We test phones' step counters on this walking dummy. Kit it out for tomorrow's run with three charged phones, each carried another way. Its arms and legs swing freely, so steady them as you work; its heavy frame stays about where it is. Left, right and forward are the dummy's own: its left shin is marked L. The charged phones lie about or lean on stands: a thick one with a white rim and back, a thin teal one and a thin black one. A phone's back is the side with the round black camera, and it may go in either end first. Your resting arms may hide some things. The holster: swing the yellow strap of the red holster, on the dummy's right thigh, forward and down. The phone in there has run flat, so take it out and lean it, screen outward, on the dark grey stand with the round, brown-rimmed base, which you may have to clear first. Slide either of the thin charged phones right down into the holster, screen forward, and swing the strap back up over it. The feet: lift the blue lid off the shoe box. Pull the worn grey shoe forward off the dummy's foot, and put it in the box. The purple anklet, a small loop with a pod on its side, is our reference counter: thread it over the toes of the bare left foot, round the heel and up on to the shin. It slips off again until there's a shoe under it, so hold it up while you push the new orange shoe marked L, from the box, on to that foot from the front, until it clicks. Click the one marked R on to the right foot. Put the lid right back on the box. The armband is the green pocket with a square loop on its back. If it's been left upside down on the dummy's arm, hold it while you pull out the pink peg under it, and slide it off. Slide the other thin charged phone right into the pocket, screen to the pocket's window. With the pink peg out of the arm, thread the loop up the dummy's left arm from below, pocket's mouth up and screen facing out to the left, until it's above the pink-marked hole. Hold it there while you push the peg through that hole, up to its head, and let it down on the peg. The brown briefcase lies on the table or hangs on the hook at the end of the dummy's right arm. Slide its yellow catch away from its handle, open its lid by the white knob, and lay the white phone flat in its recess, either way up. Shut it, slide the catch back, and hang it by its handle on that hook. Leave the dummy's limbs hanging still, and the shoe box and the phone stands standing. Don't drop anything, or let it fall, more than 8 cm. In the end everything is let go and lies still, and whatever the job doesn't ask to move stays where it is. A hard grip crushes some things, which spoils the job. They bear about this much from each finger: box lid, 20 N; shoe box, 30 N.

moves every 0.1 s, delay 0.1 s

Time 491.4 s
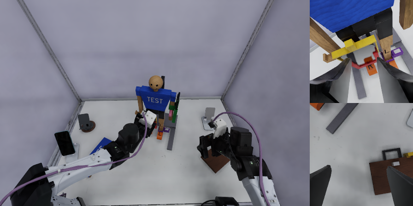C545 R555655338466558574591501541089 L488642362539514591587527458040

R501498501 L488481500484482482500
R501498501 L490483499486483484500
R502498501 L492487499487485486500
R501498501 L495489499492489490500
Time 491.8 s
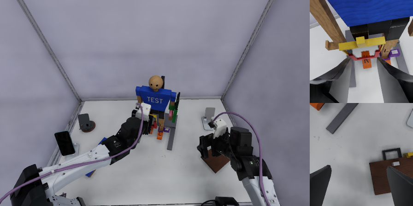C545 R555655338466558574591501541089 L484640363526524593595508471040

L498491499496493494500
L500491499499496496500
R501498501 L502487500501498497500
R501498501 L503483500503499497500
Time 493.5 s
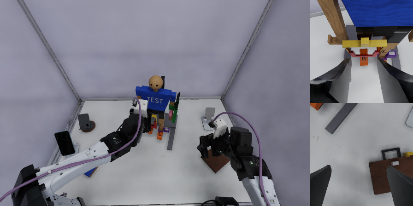C545 R556655338467559574591500541089 L484638363521528594598500479040

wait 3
L502503508
L504504514
L507506518
L507508520
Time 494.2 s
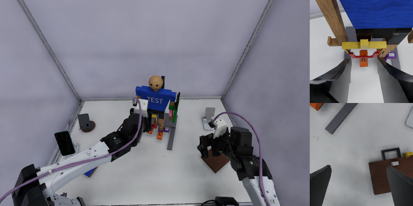C545 R556655338467558574591500541089 L484638364520527594598500479040

L506506519
L505503516500502499500
L506500514
L506500513
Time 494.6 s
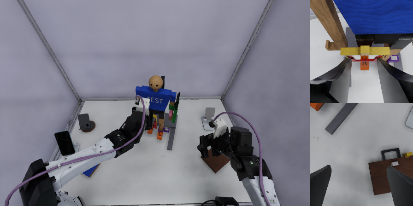C545 R556655338467558574591500541089 L485640368520527594598501479040

L506501514
L506502514
L504502512
L503501509
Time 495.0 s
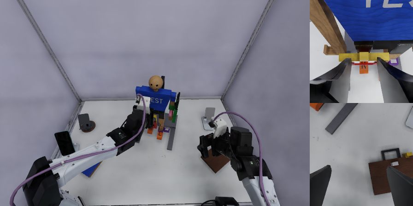C545 R556655338467558574591500541089 L486640370521527594598500478040

L502501506
L502500506
L501501505
L501501503
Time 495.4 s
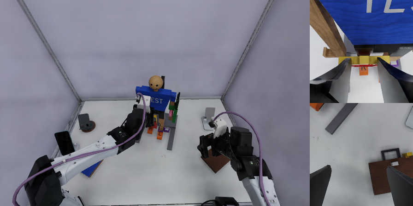C545 R556655338467558574591500541089 L486640372521527594598500478040

hold
hold
L500500500500500500494
L500500500500500500494
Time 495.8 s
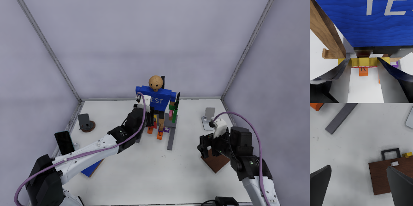C545 R556655338467558574591500541089 L487641372522527594597500477039

L500501500500500500489
L500501500500500500489
L500501500500500500489
L500501500500500500489
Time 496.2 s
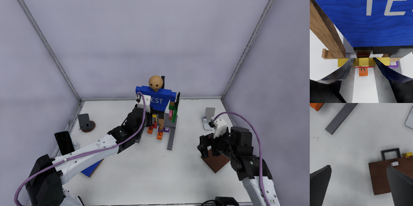C545 R556655338467558574591500541089 L487641372522527594597500477025

L500501500500499500489
L500501500500500500490
L500501500500500500492
L500501499500500500493
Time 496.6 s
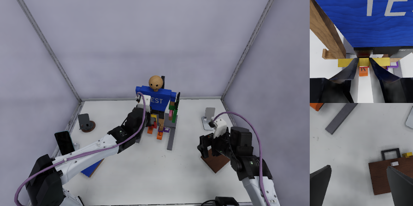C545 R556655338467558574591500541089 L487640372522527594597500478014

L500501499500500500495
L500501500500500500495
L500501500500500500504
hold
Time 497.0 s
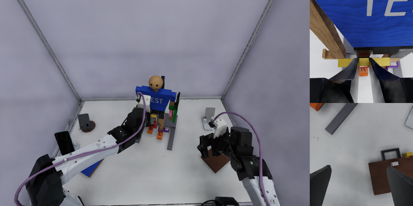C545 R556655338467558574591500541089 L487640372522527594597500478014

hold
hold
L497506488501500500500
L494510477502500500500
L492518467503500499500
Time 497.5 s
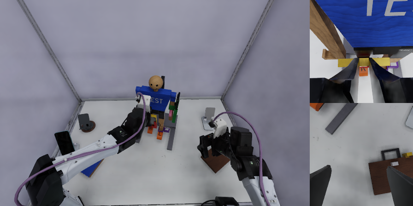C545 R556655338467558574591500541089 L487641372522525594597500477014

L489525461
L489535463500499501500
L490546466498499502500
L492558471496499504500
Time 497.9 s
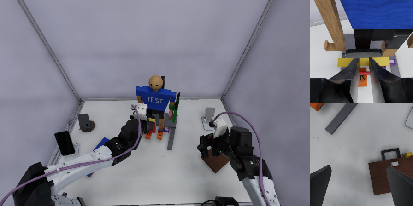C545 R556655338467558574591500541089 L485641364523515596597497477014

L493567473495499505500
L495571479494500506500
L496571484495500505500
L499568492495500505500
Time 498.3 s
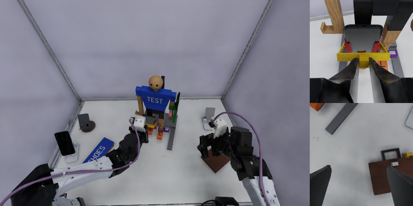C545 R556655338467558574591500541089 L483651358523511597597497477014

L499563496495500505500
L499551497496500504500
L499541498497500503500
L500534499497501502500
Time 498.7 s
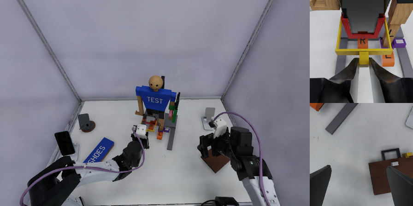C545 R556655338467558574591500541089 L483665359521511597598498479014

L501533500497501503500
L501531498496502504500
L501530497495503504500
L501530496495503505500
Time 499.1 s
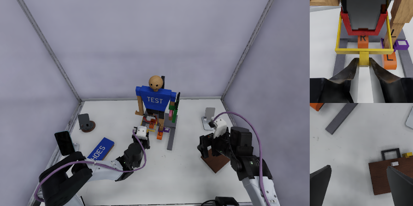C545 R556655338467558574591500541089 L484668361520507598598497480014

L501531497494503505500
L501532498494503505500
L501532498494503505500
L501530497493503506500
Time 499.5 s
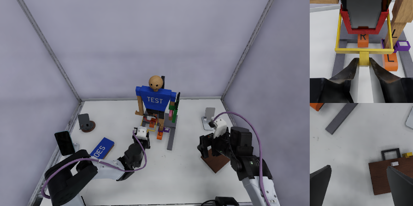C545 R556655338467558574591500541089 L484670362520505598598496480014

L501528495493503506500
L500526494493503506500
L500525494493503506500
L500525494493503506500
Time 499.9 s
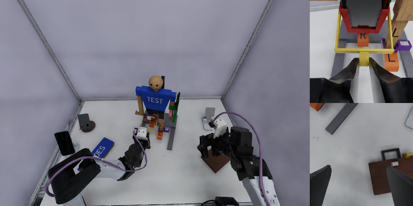C545 R556655338467558574591500541089 L484671362520505598598496480014

L500524494493503506500
L500524494493503506522
L500522494493503505522
L500515496495502504517
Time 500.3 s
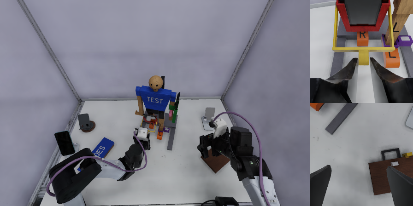C545 R556655338467558574591500541089 L484675361522510597598499478026

hold
L500488502503498497500
L499486503504498496500
L499486503504498496500
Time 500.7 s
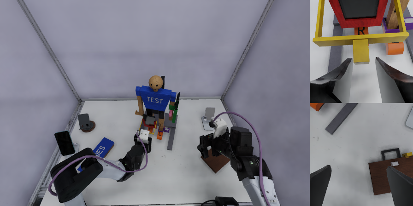C545 R556655338467558574591500541089 L484681360524517596597502476035

L500486503504498496500
L500487503504498496500
L500488502503499497500
L500490502502499498500
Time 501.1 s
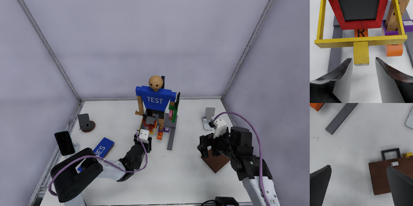C545 R556655338467558574591500541089 L484679360524515596597501476035

L500493501
L500494501
L500496501
L500498501
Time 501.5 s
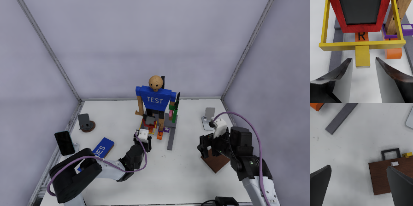C545 R556655338467558574591500541089 L484678360523513596597500477035

hold
hold
hold
R495501500504497499460 L496497487
R491502501507495497460 L491494473500499499500
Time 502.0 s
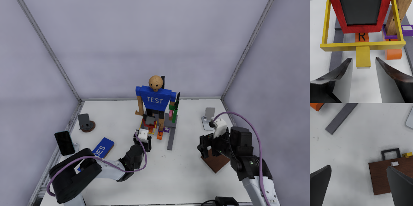C545 R556655338467558574591500541084 L484677360523513596597500477035

R491503501507495497460 L490496471
R490510501508493495487 L485494468499500501540
R491514503508493494492 L480493472498499503540
R490516503510492493500 L475490471497499504537
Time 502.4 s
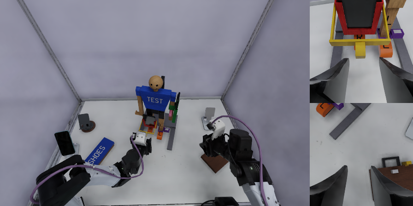C545 R552653338462551577588495547038 L483670353524508597597496476060

R489513504511492492500 L477483477499499504511
R490511506513492492500 L483482483499500506507
R491510507513493491500 L485487489499500508500
R491510507513493491500 L491489498500500510500
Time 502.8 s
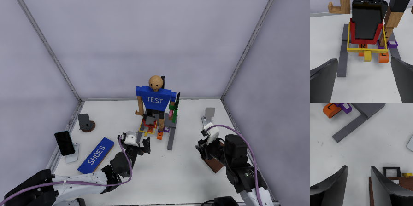C545 R547655338456544578582486555038 L477655348523501597597491477084

R491509507514493491500 L498484507502500509500
R491509507514493492500 L504478514504500508500
R496509506511496493500 L505486512503500508500
R495508506511496493500 L509492521503500507500
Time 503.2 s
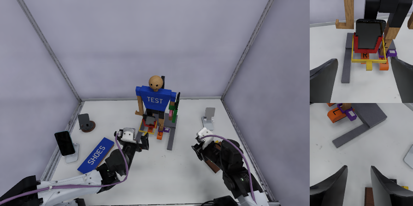C545 R542656339450537579576474560038 L476645349521496598597492478084

R492508506513494492500 L516498528504501507500
R491510505513494492500 L519499533504502507500
R489512505515492491500 L524509534504503505500
R487510506517491491500 L527516533504504504500
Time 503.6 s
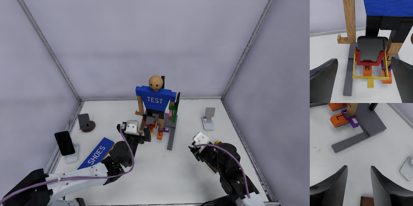C545 R539657339445530578569464563038 L478642356519493598598496481084

R491508506514494492500 L524517525503504503500
R488507505516492492500 L517514516501504503500
R486505505518491492500 L509505506502503502500
R482509505520488490500 L506499503502503501500
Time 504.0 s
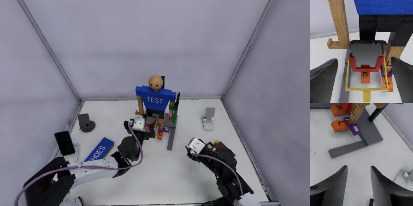C545 R535658340440522577561450562038 L483646363519492598598498480084

R479510504521487490500 L506502503501503502500
R478507504522486490500 L506505503500503503500
R478507503523486490500 L506506503500503503500
R478504503524486490500 L505506503500502503500
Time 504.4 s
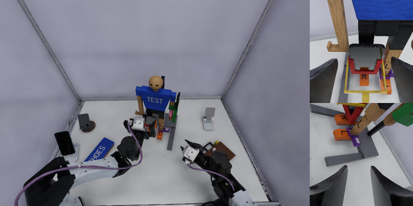C545 R528660341431513571548435559038 L483644363520490597598497479084

R477502503526485491500 L503507503500501503500
R476501503526485491500 L502506502
R476499503527485492500 L501503501
R474496502528485492500
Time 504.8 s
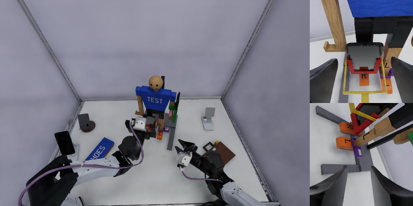C545 R521665343422509562533422553038 L484646364522491597598500478084

R474495502528484492500
R473495503528484492500
R473493504529485493500
R470490508529484493500
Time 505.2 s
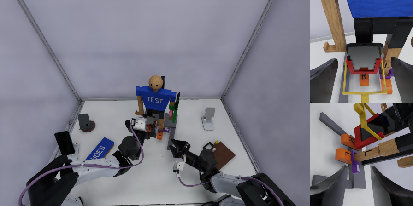C545 R512668345413505550518410541038 L485646364522491597597500478084

R469488510530484494500
R468490511529485493500
R469496510526485493500
R477500505519489494500
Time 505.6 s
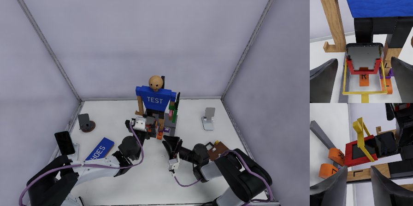C545 R502666349406499535508402519038 L485646364522491597597500478084

R481503504515491494500
R484506503512492494500
R484508504511493494500
R486512505508494494500
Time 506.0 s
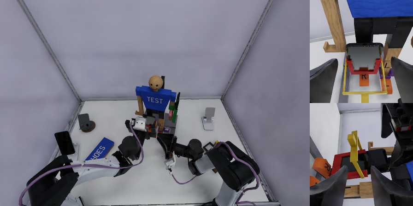C545 R496663351403497525504400501038 L485646364522491597597500478084

R491515502504496494500
R492516502502497494500
R493517502500498494500
R492519504499497494500
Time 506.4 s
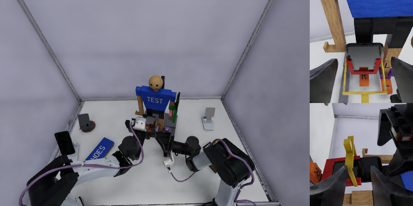C545 R492662352402496519502400490038 L485646364522491597597500478084

R491521505499497494500
R491521505499497494500
R494521503498498494500
R497519501496500495500
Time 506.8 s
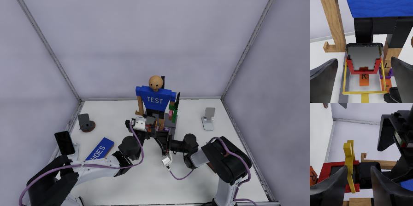C545 R490663353401497515500401485038 L485646364522491597597500478084

R499519501495501496500
R499518501495501496500
R499518501494501496500
R500518501494501496500
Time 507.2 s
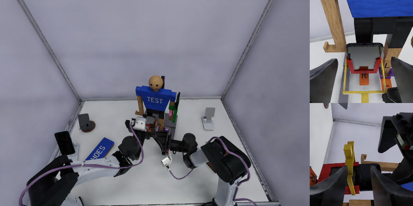C545 R489663353401498515499401484038 L485646364522491597597500478084

R500516501495501497500
R500512501496501498500
R501507500
R501502500
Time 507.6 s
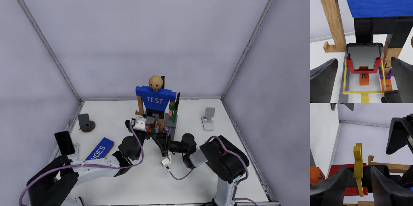C545 R489667353401502514497401488038 L485646364522491597597500478084

hold
hold
hold
R493500501
R485500501502500500500
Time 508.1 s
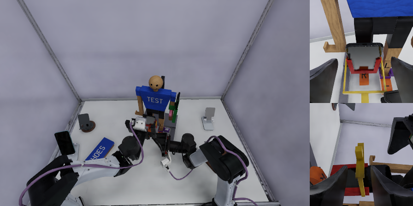C545 R489667354401502515496401489038 L485646364522491597597500478084

R478501502
R475500505503500500500
R479497508503501500500
R483496509503502500500
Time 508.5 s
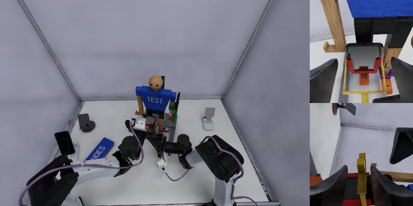C545 R482669352401503513496401488038 L485646364522491597597500478084

R490496508502502500500
R494498507
R497498505
R498498504
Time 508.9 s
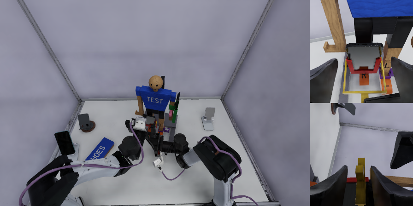C545 R479669353401503515495401487038 L485646364522491597597500478084

R498497504
R498496503
R498496503
R498497501
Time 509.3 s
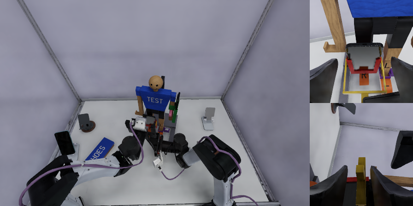C545 R479668354401503515495401487038 L485646364522491597597500478084

R499499500501500500462
R500500500500500500462
R500501500500500500476
R500501500500500500489
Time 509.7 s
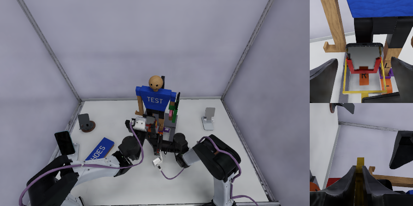C545 R479668354401502515495401486012 L485646364522491597597500478084

R500501500500500500489
R500501500500500500489
R500505502505500499490
R501509503510500497490
R501512504514500496490 L501507503
R501514505516500496490 L502514506501500500500
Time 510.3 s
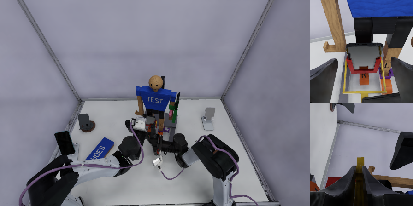C545 R479669355401503515494402480012 L485646364522491597597500478084

R500510503512500497490 L504517512
R500506502507499498490 L503514516503500500500
R500502500 L501503513503500499500
L503491512505501498500
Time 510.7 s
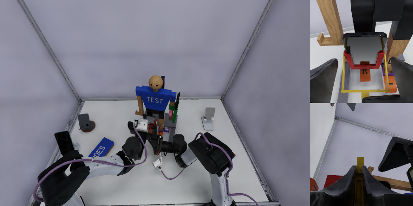C545 R479672356401503516492406468012 L485654367521494598598502479084

L505484511505502497500
L506485511504503498500
L505491511503502499500
L504495507502502500500
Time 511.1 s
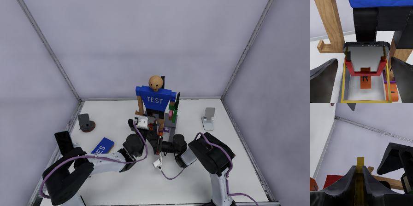C545 R479672356401504516491406468012 L485652371520491598598500480084

L505497507
L505497507501503500500
L505495509
L504497508
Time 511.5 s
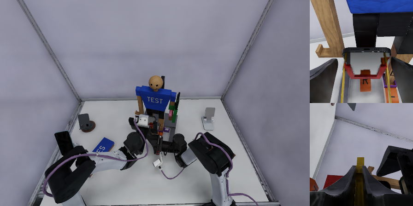C545 R479672356401504516491406468012 L486651373520490597598500480084

R499500498 L504499504
L504501501
L503501501
L503501501
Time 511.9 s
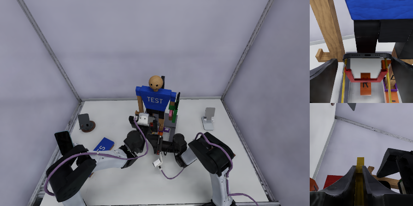C545 R479672356401504516491406468012 L486651375520489597598500480084

L503501500
L502501501
L502501501
hold
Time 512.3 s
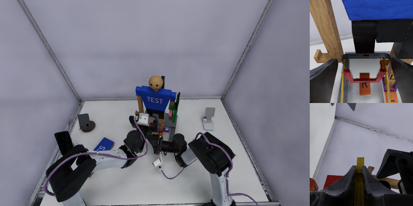C545 R479672356401504516491406468012 L487651375522489597598500478084

hold
hold
L499501499500499501460
L499501500500499501460
